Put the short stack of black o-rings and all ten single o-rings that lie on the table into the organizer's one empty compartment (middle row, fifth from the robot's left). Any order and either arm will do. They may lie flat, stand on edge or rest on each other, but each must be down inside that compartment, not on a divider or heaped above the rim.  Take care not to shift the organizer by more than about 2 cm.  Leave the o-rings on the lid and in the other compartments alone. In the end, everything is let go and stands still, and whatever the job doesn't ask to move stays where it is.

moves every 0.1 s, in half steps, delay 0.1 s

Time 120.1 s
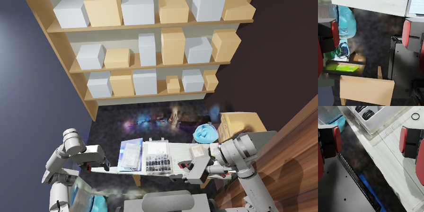C550 R529804351441578523557519580106e565658317 L393781347500600499600500503106e358718315

hold
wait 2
R498498506e502504504
R492494521499498504500e501510508
R487490540500496507500e502520518
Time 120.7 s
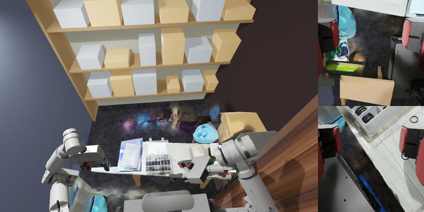C550 R528804352440577522556520581106e564658318 L393781347500600499600500503106e358718315

R482486551499494509500e501524520
R478482555498492510500e501530523
R480484549493490510500e503536527
R482486539490486508500e503540527
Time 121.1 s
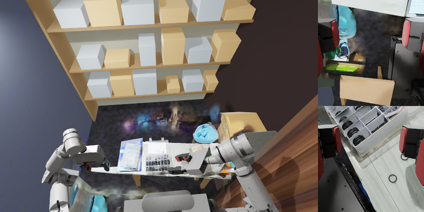C550 R524801362435573518551525582106e565663321 L393781347500600499600500503106e358718315

R488492524487482505500e503542527
R495498507483482500500e503544527
R504504491481482496500e502542521
R511508481480480493500e503540520
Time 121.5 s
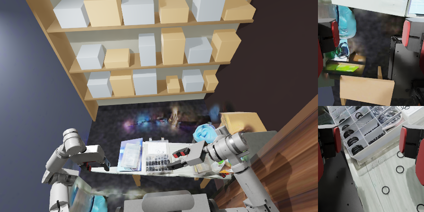C550 R522799366432573500539536585106e565672327 L393781347500600499600500503106e358718315

R516512474481482492500e503536517
R518512474484486488500e502530511
R518510478487490491500e500520507
R512506486492494494500e503514507
